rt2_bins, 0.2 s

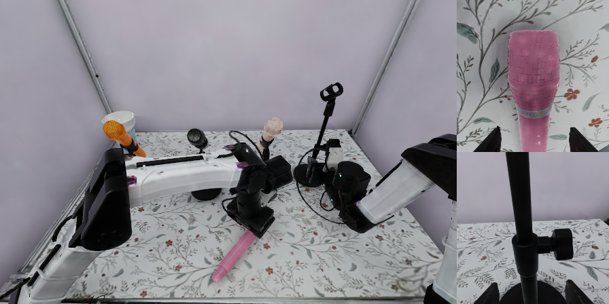R 429 -282 109, 99 0 -11, 0 -100 -1, 59. L 209 -41 58, 1 -9 -100, -65 -76 6, 61. Camera -91 9 579, 77 2 -64, 2 -100 -1

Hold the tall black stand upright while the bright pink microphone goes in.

0 134 128 127 129 128 128 90 128 128 120 129 128 129 90
